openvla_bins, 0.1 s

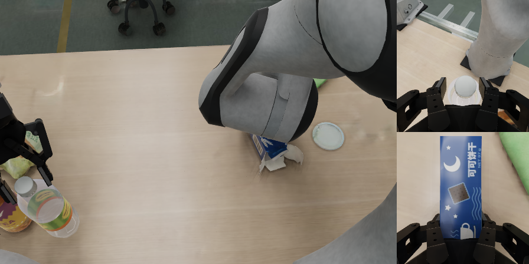R 133 -39 907, -7 30 95, 94 -29 16, 47. L -272 85 625, 32 84 43, -85 46 -27, 49. Camera 805, 0 -48 -88

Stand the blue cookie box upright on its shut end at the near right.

127 125 119 128 130 130 19 126 123 126 128 128 128 149
